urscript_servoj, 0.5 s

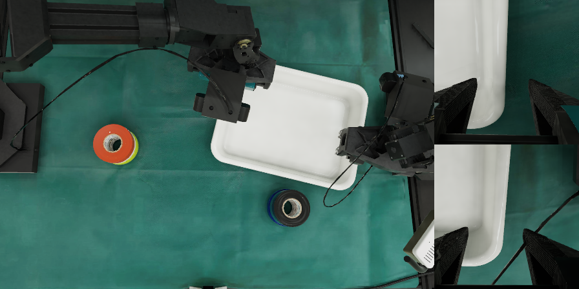R joints 19 -23 59 0 52 122, -62 -293 73, -1 2 -100, -22 -97 -2, 45. L joints 10 37 -21 0 74 113, 94 -37 57, -1 2 -100, 21 98 2, 42. Camera -137 3 676, 16 -3 -99, 1 -100 3
servoj([0.3323, -0.3932, 1.0253, -0.0018, 0.9159, 2.1307]) # right
rq_move(83) # right
servoj([0.1788, 0.6524, -0.3647, 0.0018, 1.2901, 1.9637]) # left
rq_move(94) # left

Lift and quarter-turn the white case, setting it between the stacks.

servoj([0.3192, -0.3774, 1.0248, -0.0019, 0.9142, 2.1218]) # right
rq_move(79) # right
servoj([0.1681, 0.6298, -0.3643, 0.0043, 1.2862, 1.9627]) # left
rq_move(92) # left
